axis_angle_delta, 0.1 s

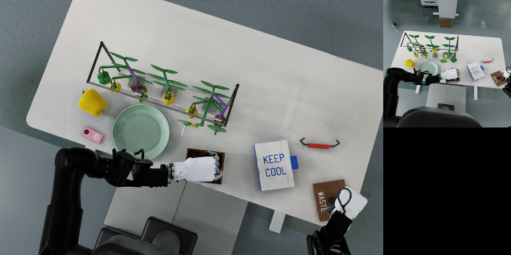R 402 -480 57, 7 16 -98, 90 -43 0, 70, tips -27 103 191, -29 190 205, -38 125 157, -59 130 148, -79 136 140. L 356 -47 85, 24 -29 -93, 21 -92 34, 47, tips 9 108 197, 10 188 202, 23 127 151, 45 133 146, 66 138 140. Camera 279 -9 1560, 12 5 -99, 35 -94 0

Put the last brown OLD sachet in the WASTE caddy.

right position: 0.0 0.0 0.0; rotation: 0.07 0.56 -0.83 0.1; gripper: 7.5; thumb: 0.0 0.0 0.0; index: 0.0 -0.1 0.0
left position: 0.2 0.1 0.8; rotation: -0.31 -0.74 0.59 0.4; gripper: 5.4; thumb: 0.0 0.1 0.0; index: 0.0 0.0 0.0
